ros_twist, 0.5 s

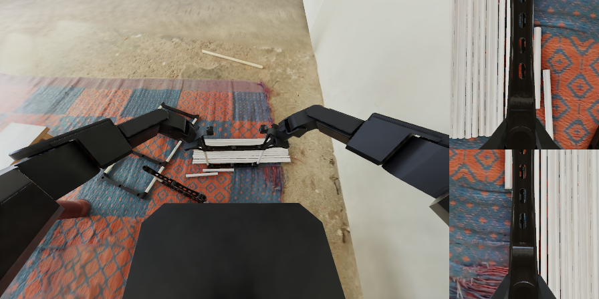R 553 -164 219, 0 46 -89, 100 0 1, 18. L 547 121 216, 1 -44 -90, -100 -3 0, 18. Base. Camera 217 24 771, 49 0 -87, 0 -100 0

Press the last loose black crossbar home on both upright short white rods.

right_twist: {linear: {x: 0.000, y: -0.001, z: 0.000}, angular: {x: 0.00, y: 0.00, z: 0.00}}
right_gripper: {position: 0.000}
left_twist: {linear: {x: 0.001, y: 0.000, z: 0.000}, angular: {x: 0.00, y: 0.00, z: 0.00}}
left_gripper: {position: 0.000}
cmd_vel: {linear: {x: 0.000, y: 0.000}, angular: {z: 0.000}}
